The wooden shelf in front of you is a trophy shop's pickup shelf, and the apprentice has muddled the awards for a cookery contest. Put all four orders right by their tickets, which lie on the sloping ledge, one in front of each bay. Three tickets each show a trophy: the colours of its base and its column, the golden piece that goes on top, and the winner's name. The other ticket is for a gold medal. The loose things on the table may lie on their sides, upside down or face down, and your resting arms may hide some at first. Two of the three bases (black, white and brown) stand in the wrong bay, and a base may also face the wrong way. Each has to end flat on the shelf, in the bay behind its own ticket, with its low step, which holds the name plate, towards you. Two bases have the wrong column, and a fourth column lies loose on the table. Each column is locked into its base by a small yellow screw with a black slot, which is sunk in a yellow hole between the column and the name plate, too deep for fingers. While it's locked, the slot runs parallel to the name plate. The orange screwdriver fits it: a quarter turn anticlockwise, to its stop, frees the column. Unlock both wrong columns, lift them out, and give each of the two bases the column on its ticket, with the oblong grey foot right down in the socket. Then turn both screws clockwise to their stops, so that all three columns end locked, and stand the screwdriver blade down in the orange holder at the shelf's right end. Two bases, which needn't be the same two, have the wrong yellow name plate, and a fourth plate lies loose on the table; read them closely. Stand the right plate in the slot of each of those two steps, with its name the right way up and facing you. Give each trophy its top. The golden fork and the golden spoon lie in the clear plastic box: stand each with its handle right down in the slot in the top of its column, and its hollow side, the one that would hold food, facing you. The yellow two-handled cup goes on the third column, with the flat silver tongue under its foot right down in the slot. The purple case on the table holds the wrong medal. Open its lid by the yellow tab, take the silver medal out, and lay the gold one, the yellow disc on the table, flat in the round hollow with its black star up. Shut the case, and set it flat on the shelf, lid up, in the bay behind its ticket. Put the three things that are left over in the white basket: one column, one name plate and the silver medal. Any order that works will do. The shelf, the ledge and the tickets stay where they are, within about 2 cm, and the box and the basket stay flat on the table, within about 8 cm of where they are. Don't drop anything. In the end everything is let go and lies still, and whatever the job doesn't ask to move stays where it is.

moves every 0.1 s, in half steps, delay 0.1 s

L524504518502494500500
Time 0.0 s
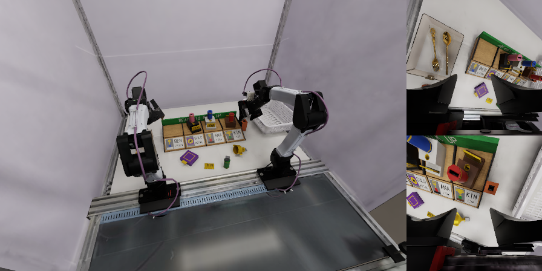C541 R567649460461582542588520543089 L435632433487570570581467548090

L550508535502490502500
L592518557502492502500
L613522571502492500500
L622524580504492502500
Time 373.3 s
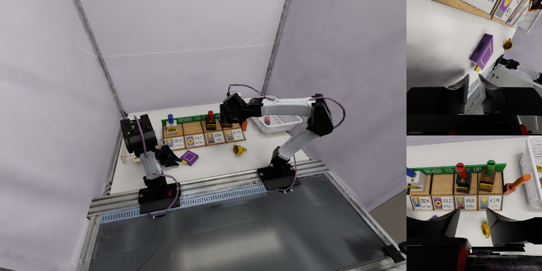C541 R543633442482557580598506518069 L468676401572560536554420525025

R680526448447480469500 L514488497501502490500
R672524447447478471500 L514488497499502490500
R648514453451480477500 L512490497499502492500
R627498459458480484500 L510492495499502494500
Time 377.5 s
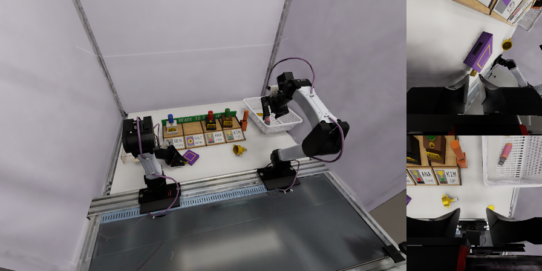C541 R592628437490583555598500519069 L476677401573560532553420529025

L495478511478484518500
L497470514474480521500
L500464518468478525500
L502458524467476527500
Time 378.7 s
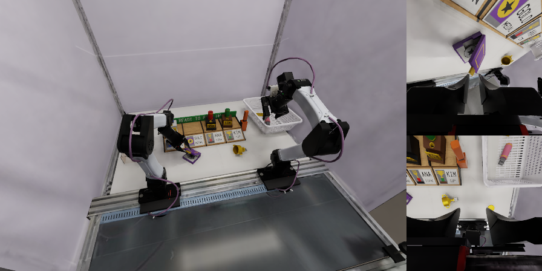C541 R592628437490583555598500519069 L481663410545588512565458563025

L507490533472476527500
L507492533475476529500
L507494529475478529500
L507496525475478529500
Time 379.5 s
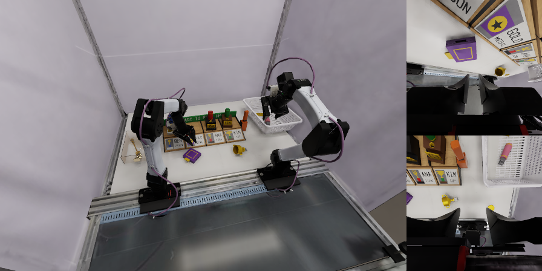C541 R592628437490583555598500519069 L487660421527596494561488578025

L506506520475482529500
L504506516476484526500
L499506514478486524500
L497506506482488522500
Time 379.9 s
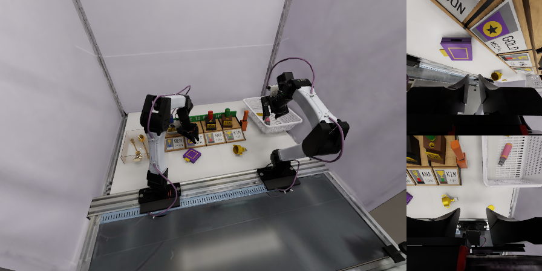C541 R592628437490583555598500519069 L491662426519597483557503582025

L494502501484490522500
L494502499486494519500
L494502501488494517500
L492502501491496515500
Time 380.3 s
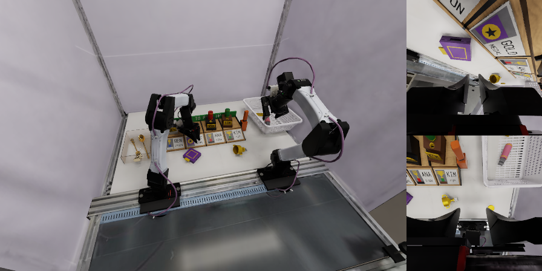C541 R592628437490583555598500519069 L492662427515596478555510583025

L488502497493496513500
L487498495497496512500
L489498495499496510500
L490498497499496510500
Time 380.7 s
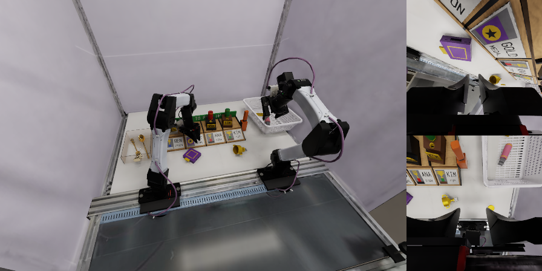C541 R592628437490583555598500519069 L492663427513596475555514583025

L490498497499496510500
L492498497499498508500
L494498499501498506500
L496498500
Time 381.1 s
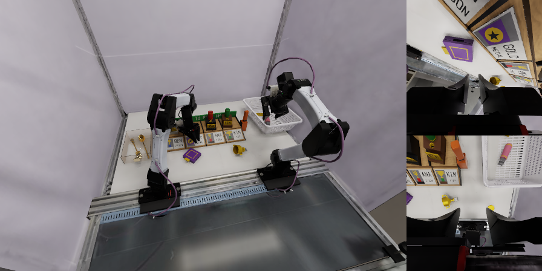C541 R592628437490583555598500519069 L491663427510596475553516583025

hold
hold
hold
hold
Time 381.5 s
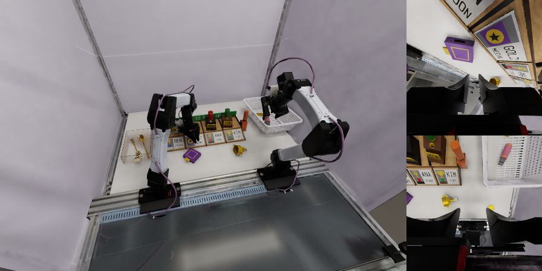C541 R592628437490583555598500519069 L491663427509596475552517584025

L496476504
L493456509500500498500
L496452518509504491500
L498460520519510486500
L490486503528516477500
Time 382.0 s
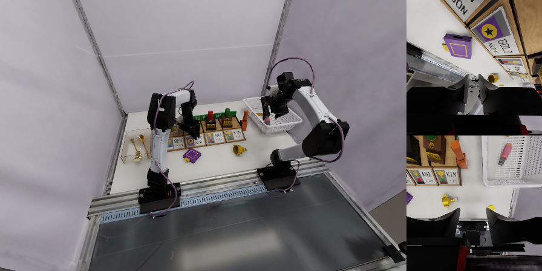C541 R592628437490583555598500519070 L491658429510597478553514584025

L483494494539520470500
L478502482548526461500
L481506486556528454500
L483510488563534450500
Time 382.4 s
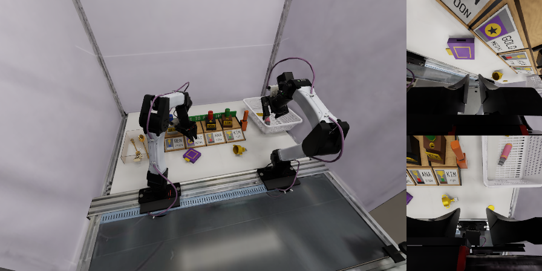C541 R592628437490583555598500519070 L487658424518598489559498580025

L485514485569538447500
L484512481577544442500
L486510477583548440500
L481512470588550437500
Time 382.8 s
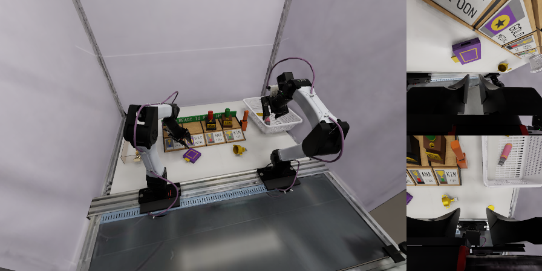C541 R592628437490583555598500519070 L481661415539592508564467569025

L476514462590550437500
L477516466585544445500
L477514474578536454500
L487520491565528466500
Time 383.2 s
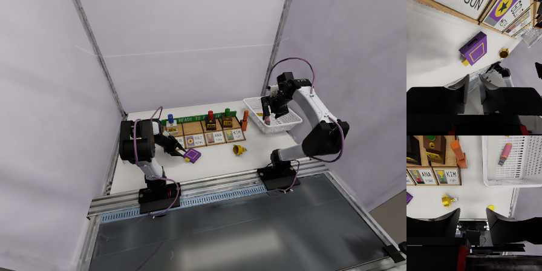C541 R592628437490583555598500519070 L474667406565571528557431544025

L492526503552520477500
L504534504536516482500
L510538499523514486500
L510524501519510488500
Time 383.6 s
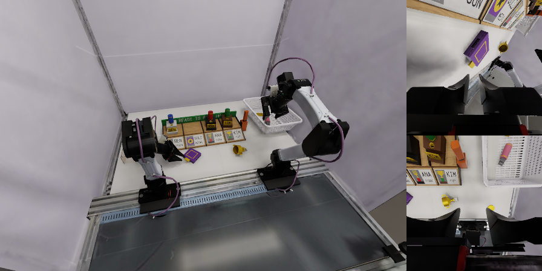C541 R592628437490583555598500519070 L473672404572562532554422532025

L507510505517508490500
L507498507519506492500
L507494505517504492500
L506496503515504492500
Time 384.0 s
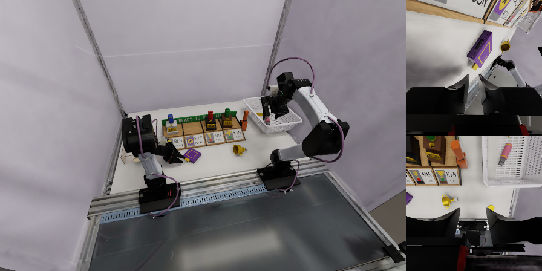C541 R592628437490583555598500519070 L473674404572561532554421529025

L506496501513504493500
L506494501511504493500
L504494504510502495500
L502496502506502495500
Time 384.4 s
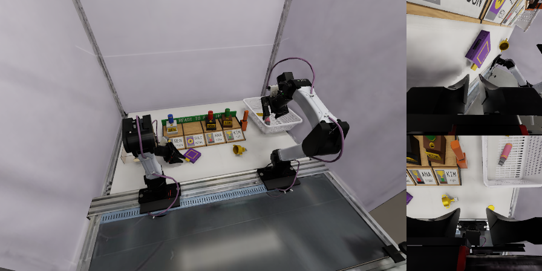C541 R592628437490583555598500519070 L474674404574558533552419525025

hold
hold
hold
hold
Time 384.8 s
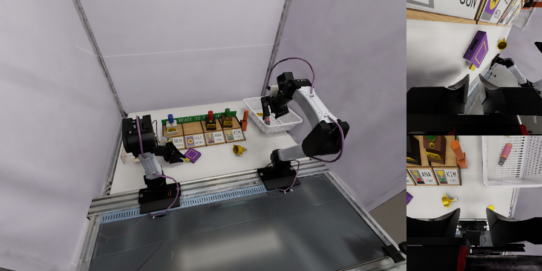C541 R592628437490583555598500519070 L474673405576556535551417522025

hold
L502506502
L505506506498498502500
L509510509
L511512511
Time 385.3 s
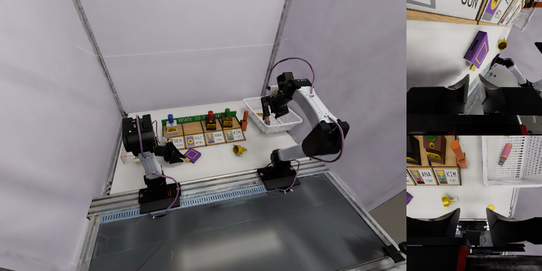C541 R592628437490583555598500519070 L474674405576556535551417523025

L513514511
L513516511
L513518513
L513518513
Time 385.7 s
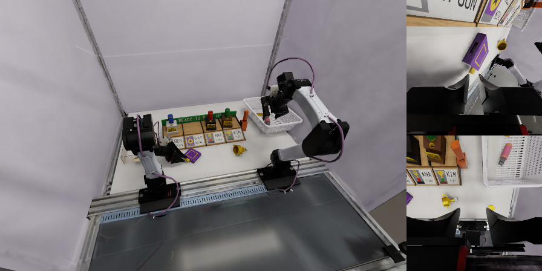C541 R592628437490583555598500519070 L476675406576555535550416522025

L511520513498496504500
L510520515499496506500
L505516514499496506500
L501512512499496506500
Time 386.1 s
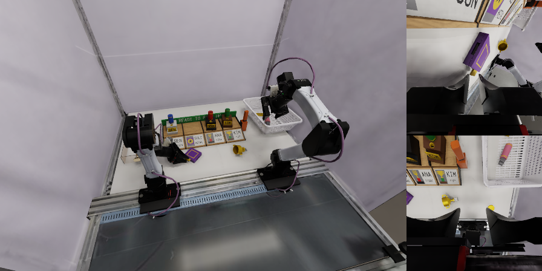C541 R592628437490583555598500519070 L479677407577554534550416522025

L499508508501496506500
L499508506499496506500
L499508506499496506500
L498508504499498506500
